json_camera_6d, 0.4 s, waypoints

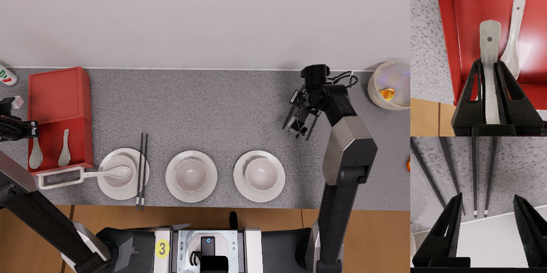R 345 -111 829, 16 -3 99, -87 -48 12, 51. L -555 -3 749, -7 18 98, 98 -18 10, 14. Camera 843, 1 -28 -96
{"right": {"position": [0.345, -0.111, 0.829], "rotation": [-0.466, 0.879, 0.104, -0.871, -0.476, 0.121], "gripper": 0.051}, "left": {"position": [-0.555, -0.003, 0.749], "rotation": [-0.191, -0.967, 0.166, 0.979, -0.176, 0.103], "gripper": 0.014}}

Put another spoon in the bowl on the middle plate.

{"right": {"position": [0.351, -0.102, 0.883], "rotation": [-0.467, 0.879, 0.092, -0.870, -0.476, 0.129], "gripper": 0.052}, "left": {"position": [-0.446, 0.005, 0.731], "rotation": [-0.234, -0.956, 0.176, 0.962, -0.201, 0.186], "gripper": 0.000}}
